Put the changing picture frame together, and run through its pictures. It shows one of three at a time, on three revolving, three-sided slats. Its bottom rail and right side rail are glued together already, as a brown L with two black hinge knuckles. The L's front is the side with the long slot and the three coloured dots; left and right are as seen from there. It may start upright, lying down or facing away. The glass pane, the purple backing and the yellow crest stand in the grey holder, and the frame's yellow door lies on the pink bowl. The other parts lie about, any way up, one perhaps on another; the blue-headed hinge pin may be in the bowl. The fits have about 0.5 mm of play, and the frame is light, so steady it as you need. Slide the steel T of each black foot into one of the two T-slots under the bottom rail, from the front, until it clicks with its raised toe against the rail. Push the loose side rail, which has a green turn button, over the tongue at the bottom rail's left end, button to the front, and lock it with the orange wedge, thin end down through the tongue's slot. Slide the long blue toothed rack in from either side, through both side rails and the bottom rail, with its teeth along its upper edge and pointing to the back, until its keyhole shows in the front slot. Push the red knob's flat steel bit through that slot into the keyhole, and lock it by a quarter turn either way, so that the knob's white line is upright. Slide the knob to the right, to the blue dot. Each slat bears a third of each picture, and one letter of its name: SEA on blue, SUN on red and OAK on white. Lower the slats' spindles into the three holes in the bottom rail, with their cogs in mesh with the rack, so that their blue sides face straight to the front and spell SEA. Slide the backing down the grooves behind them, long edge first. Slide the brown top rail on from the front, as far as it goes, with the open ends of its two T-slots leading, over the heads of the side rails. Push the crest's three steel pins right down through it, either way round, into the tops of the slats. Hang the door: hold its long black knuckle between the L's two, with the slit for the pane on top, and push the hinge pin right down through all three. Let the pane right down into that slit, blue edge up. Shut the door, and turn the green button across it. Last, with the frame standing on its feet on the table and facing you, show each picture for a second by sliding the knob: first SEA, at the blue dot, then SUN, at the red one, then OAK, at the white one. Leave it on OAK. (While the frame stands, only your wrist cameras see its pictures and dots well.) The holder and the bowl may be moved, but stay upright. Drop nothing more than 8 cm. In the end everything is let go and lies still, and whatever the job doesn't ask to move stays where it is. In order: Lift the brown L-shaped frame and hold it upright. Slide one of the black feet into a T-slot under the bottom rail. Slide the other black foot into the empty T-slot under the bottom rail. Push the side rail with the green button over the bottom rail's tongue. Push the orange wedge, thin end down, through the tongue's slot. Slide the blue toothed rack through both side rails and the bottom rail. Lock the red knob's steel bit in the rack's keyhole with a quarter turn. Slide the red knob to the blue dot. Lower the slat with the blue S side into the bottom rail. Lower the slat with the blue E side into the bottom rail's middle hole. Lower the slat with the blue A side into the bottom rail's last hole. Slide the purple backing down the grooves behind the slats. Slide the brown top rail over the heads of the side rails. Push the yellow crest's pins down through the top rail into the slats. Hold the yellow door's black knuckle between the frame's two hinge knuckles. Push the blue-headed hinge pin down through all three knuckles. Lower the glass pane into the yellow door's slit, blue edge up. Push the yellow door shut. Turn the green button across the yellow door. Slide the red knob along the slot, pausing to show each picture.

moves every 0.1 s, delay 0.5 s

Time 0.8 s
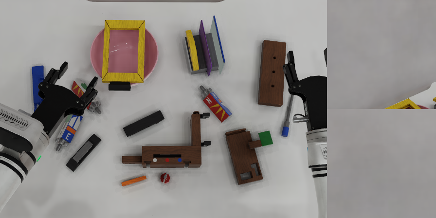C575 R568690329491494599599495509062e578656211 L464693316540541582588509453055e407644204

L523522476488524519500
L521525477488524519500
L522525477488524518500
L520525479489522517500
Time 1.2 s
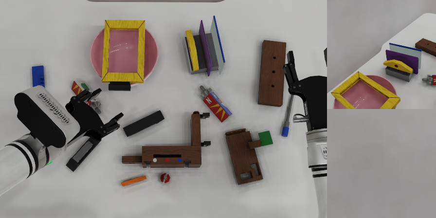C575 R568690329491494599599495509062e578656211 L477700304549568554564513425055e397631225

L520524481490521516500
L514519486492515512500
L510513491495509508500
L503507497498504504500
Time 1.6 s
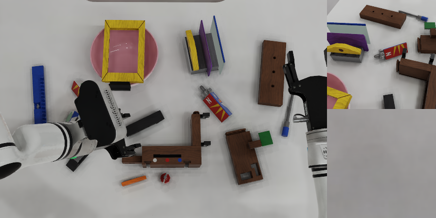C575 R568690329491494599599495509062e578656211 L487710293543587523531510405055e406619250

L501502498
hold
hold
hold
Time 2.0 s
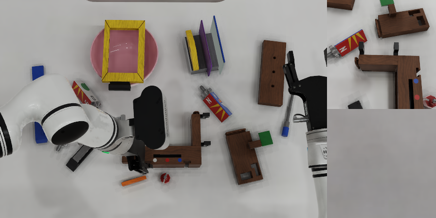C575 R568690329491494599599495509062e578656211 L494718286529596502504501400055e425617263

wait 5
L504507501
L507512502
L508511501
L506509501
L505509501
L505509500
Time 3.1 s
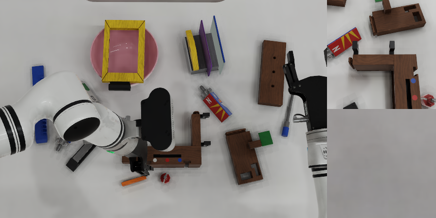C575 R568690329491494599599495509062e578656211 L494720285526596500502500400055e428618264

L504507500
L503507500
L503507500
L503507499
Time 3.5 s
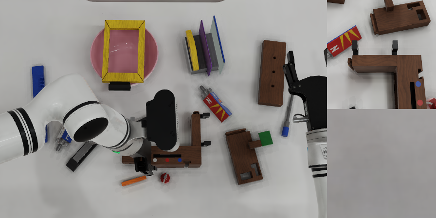C575 R568690329491494599599495509062e578656211 L496724286526596500502500400055e431621263

L503505499
L502502499
L501501500
L501500500500500500460
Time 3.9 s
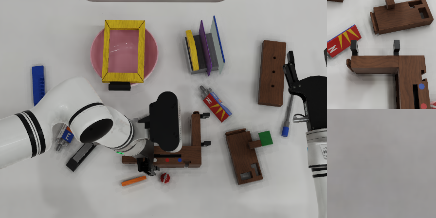C575 R568690329491494599599495509062e578656211 L497727286526596500502500400055e433623263

L501500500500500500460
L502500500500500500460
L502500500500500500462
L501500500500500500461
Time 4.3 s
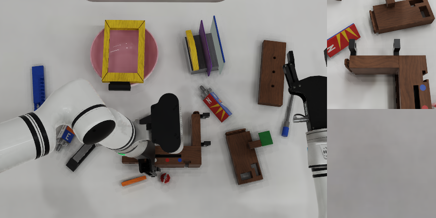C575 R568690329491494599599495509062e578656211 L498728286526596500502500400055e434624262

L501500500500500500461
hold
hold
hold
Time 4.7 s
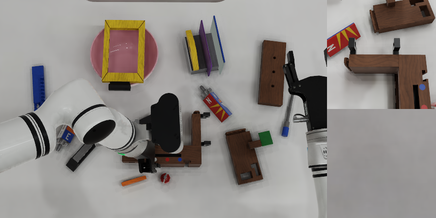C575 R568690329491494599599495509062e578656211 L498729286526597500502500400039e434624263

hold
R493499499497496503500 L500489500
R486497498495491506500 L500479500500502500490
R476494496492485510500 L500472502504513500490
R468493494489480513500 L500472503508522500490
R462491493487477514500 L500473502510528501490
R461491493487476515500 L499474503511531501490
R461491491486476514500 L499474503511531501490
R462494489485477513500 L498473503511531501490
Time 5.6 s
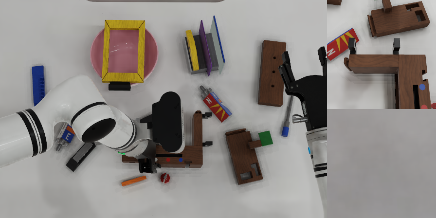C575 R564689329482498598598504518062e583654210 L498724285526597500498500400039e433621264

R464495483483478512500 L500472504511531500490
R464498478481479511500 L500472506510531500490
R468501472478480508500 L500470514509531498490
R468503467476481506500 L501468522509531497490
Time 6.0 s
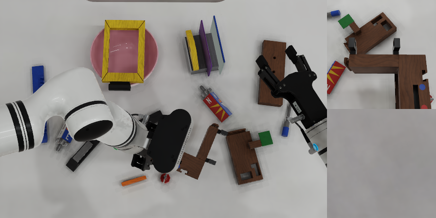C575 R549686326451508587584533544062e598645215 L498713286526597503458514410039e430614266

R470503464476482504500 L501466533507527495490
R470504461475482504500 L503465538505526494490
R473504463476483504500 L502473534503517495490
R476504466478484503500 L503481525501510496490
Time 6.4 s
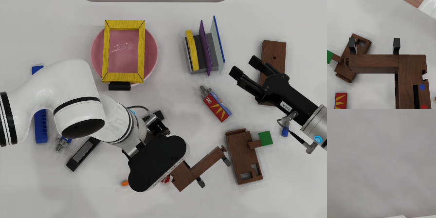C575 R534684318426517565559561552062e606633229 L498703287528596504422525443039e428606267

R482504475484488502500 L502491510499505498490
R486503482489491501500 L501496505
R494502491495496500500e496506500
R498500498e501506495
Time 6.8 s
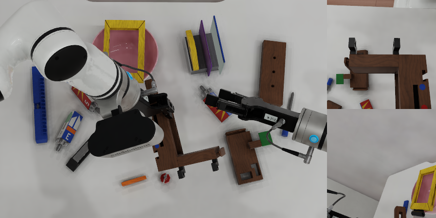C575 R522686304411528535541583537062e607623241 L499690299535594500408535483039e428602268

hold
hold
hold
hold
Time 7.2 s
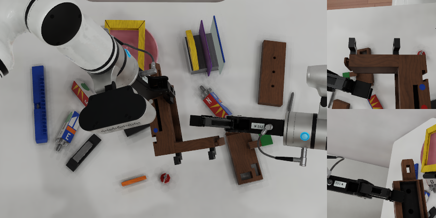C575 R515687294406531515534591524062e602621248 L499687303537593498408537489039e432602269

hold
R491504500
R483507501500501501500
R485505500
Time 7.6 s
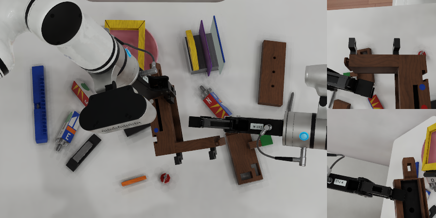C575 R515687294406531514534591524062e602623247 L500687303537593498408537489039e432602269

R488503501
R490503503
R488502502e497508497
R490502502e498508496
R493502502
R494502501
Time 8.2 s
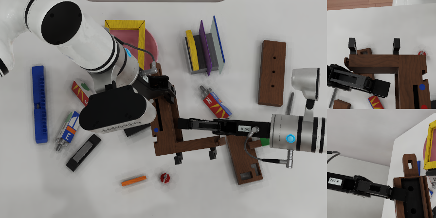C575 R510689294406531515533591523062e600625248 L499687303537593498408537489039e432602269

R493503501
R492502501
R494501501
R498500501
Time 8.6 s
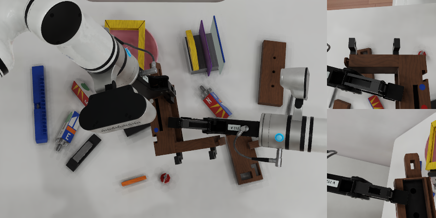C575 R506690295406530515533591524062e598628247 L499687303537593498408537489039e432602269

hold
R500500501500501500460
R499499501500501500460
R500499500500500500460
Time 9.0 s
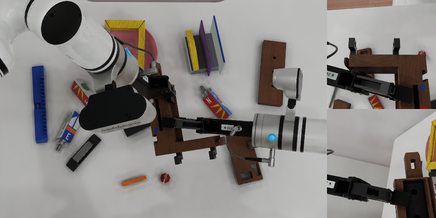C575 R503691295406530515533591523062e596629248 L499687303537593498408537489039e432602269

R501500500500500500460
R500500500500500500460
hold
hold
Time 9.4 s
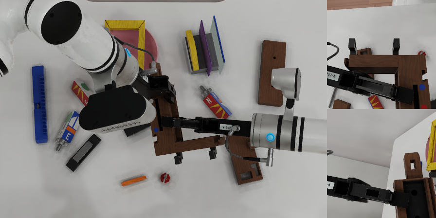C575 R503691295406531516534591523052e596629248 L499687303537593498408537489039e432602269

hold
hold
L500500499500500500514
L500500499500500500512
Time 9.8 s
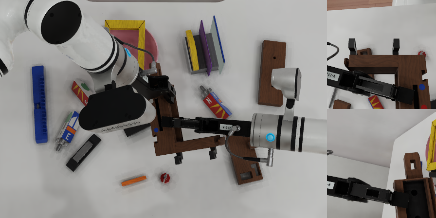C575 R503691295406531516534591523052e596629248 L499687303537593498408537489039e432602269

L500500500500500500510
hold
hold
hold
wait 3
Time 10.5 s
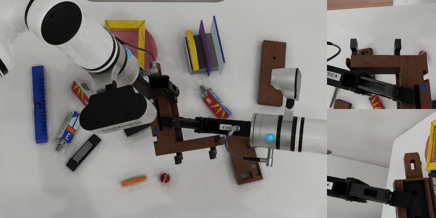C575 R503691295406531516534591523052e596629248 L500687303538593498408537489049e431602269

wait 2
L496490500
L492480500
R502497502495501502490 L487477501504506498488
R504495503490503504490 L484479500507512496488
R507493506483505506490 L480493499511519495492
R509490505476505509490 L481504499514525493500
R511489504474506510490 L481510498514527493500
R511491501474506510490 L481509500514526493500
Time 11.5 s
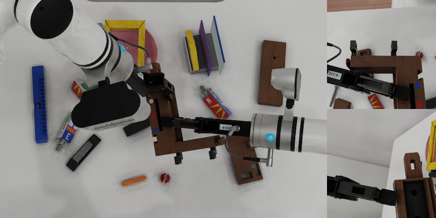C575 R503691295406530515533592522052e596629248 L497682303538593498408537492048e428600268

R511494493473506511490 L482509499514525493500
R512497487473507511490 L482509499514525493500
R512501478472507510490 L485515499515525493500
R512502472472507511490 L489521499515525494500
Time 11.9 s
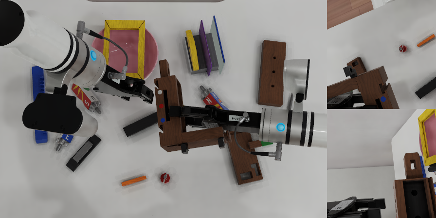C575 R506687297404524515523597492052e595630249 L490680303545589500414543529038e418601264

R511503469474506510490e516511470 L503539497516520497500
R510504468475506510490e515511468 L514554497518514499500
R508502479483505507490 L526563493518508501500
R506502485488503505490 L531565494517503502500
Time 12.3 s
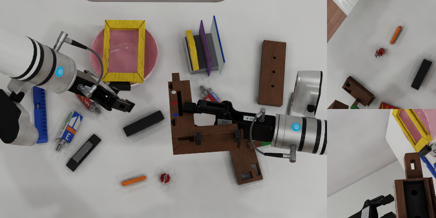C575 R511684294402514516505588453052e595632245 L483684303553585500439538570038e410609259

R503500493494502502490 L533556502511499504500
R501501497 L528549511506495506500
L520531517503494506500
L513520513500494506500
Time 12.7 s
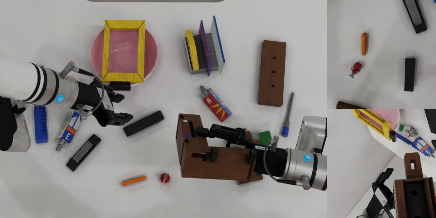C575 R515686282402507521489565425052e601635235 L484701303555583507462518591038e410620254

Re498504496 L506508510500497503500
Re498504496 L504502503
hold
hold
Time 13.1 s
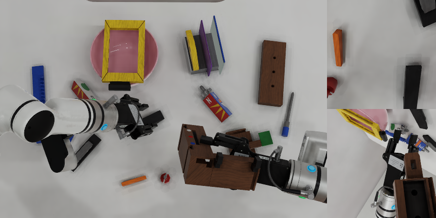C575 R516686279403506523485558420052e603636232 L495723305549585521458502591038e419632251

hold
hold
hold
hold
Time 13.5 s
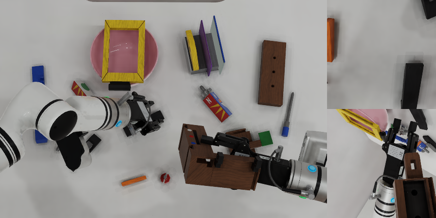C575 R516686279403506523485558420052e603636231 L497727308545587522454500589038e426633254

hold
L500509500
L501516500
L500514500
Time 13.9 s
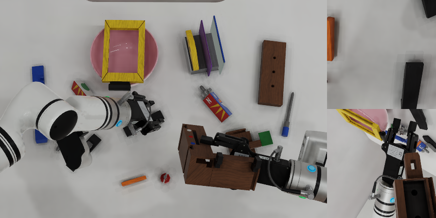C575 R516686279403506523485559420052e603636231 L497727308545586522454501589038e426633254

L501511501
L502510502
L504509501
L503507502
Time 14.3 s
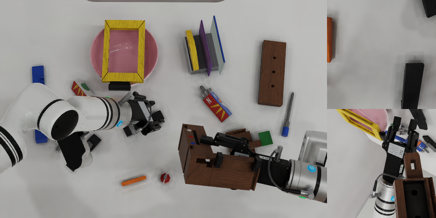C575 R516686279403506523485558420052e603636231 L497729308545586523455500589038e427634254

L501504501
L502504501
L503506502
L504506502
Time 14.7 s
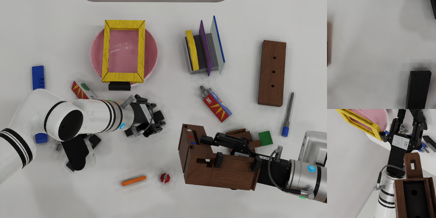C575 R516686279403506523485558420052e603636231 L498733309545586522455501589038e431636253

L502504502
hold
hold
L500500500500501500462
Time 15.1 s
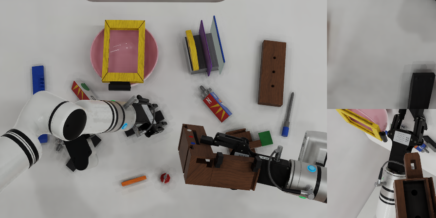C575 R516686279403506523485558420052e603636231 L499735309545586522455501589038e433637253

L500500500500501500462
L500500500500500500475
L500500500500500500479
L500500500500500500479
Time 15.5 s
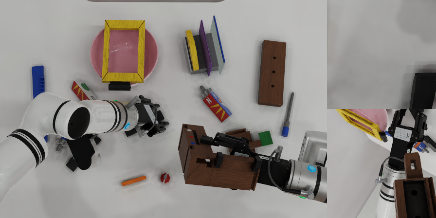C575 R516686279403506523485558420052e603636231 L500737309545586522454501589038e436637253

L499500500500500500479
hold
hold
hold
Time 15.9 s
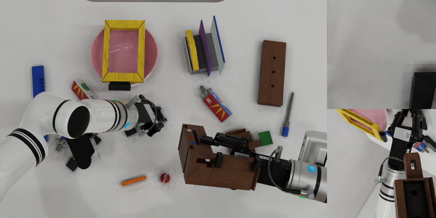C575 R516686279403506523485558420052e603636231 L500737310545586522455501589022e436637253

hold
R499500500500499501490 L500490500
L500480499500500499490
L501469497498499492490
L501465494496497485490
L501457492494494477490
L502451490492492472490
L501449490491491470490
L501448490491491469490
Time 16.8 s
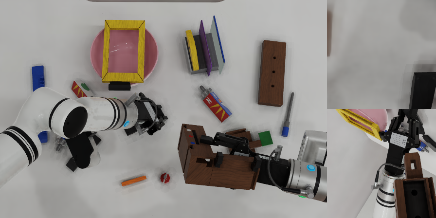C575 R516686279403506522485558420052e602637232 L500731309548585522454503589022e431636253

L501448489490491469490
L502449489490492469490
L503449489491492469490
L502449489491492469490
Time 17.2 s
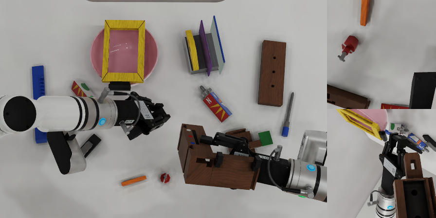C575 R516686279403506522485558420052e602637232 L502713305572567519453526584022e419638245

L502449488491492469490
L502448489491492469490
L512456495493494474490
L523464500495495480490
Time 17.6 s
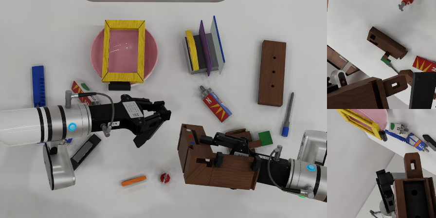C575 R516686279403506522485558420052e602637232 L503691300592533522463556574022e416644234

L525478504497498489490
L521490506499499497490
L512497506
L505498501e497498503
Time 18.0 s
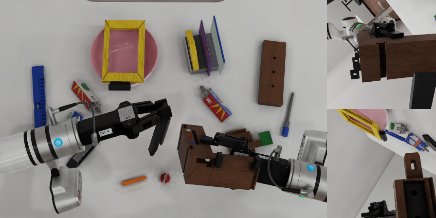C575 R516686279403506522485558420052e602637232 L504671296595495530484576563022e421650224

Le496498503
hold
hold
hold
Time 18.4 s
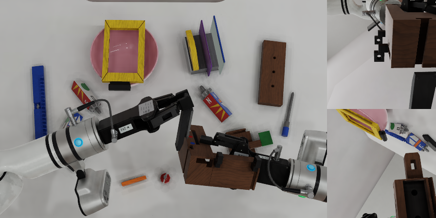C575 R516686279403506522485558420052e602637232 L512663298593484534492580560022e427653222

hold
hold
hold
hold
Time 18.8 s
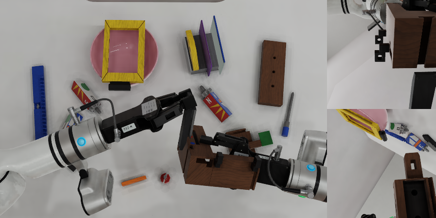C575 R516686279403506522485558420052e602637232 L513663298593484534491580560022e426653222

L502501497
L503503495500501499490
L503504494
L502504494500501500490
L501504494e495498502
L501504495e494498502
L499505497
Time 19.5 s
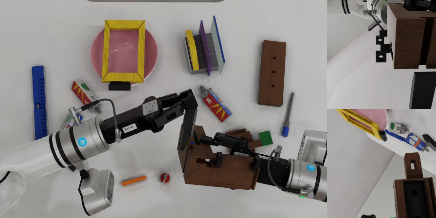C575 R516686279403506522485558420052e602637232 L513663297593484534492580560022e427653222

L500503498
L500503499
L500502499
L500502499
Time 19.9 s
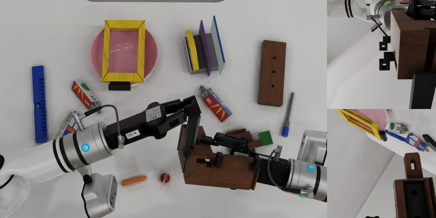C575 R516686279403506522485558420052e602637232 L514664295593482533494579560022e427653222

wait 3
L499503499
L498504499
L499503500
hold
hold
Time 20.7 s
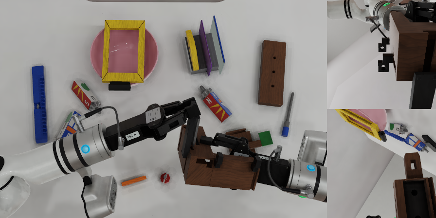C575 R516686279403506522485558420052e602637232 L514664295593483533493580560022e426653222

L499499502
L499499502
hold
hold
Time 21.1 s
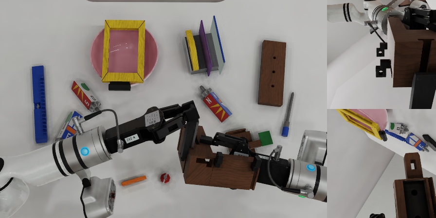C575 R516686279403506522485558420052e602637232 L514666294593484532493579560022e426653222

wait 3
L500499499
hold
L499501497
L499503495
L500503494
L500504494
L500503495e495498501
L501503495e495498502
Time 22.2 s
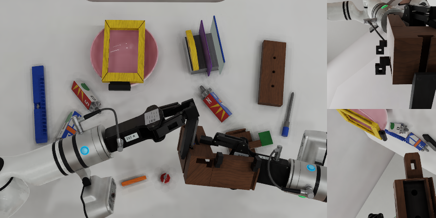C575 R516686279403505522485558420052e602637232 L514665295593483533493579560022e426653222

L500502498
hold
hold
hold
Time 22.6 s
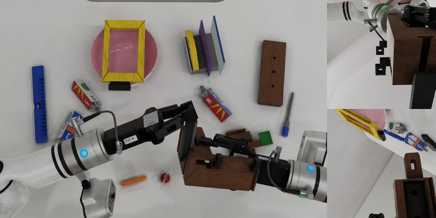C575 R516686279403506522486558420052e602637232 L514666293593483533493579561022e426653221

L499503495
L498506491
L498508489
L498508489
L499508489
L499508490
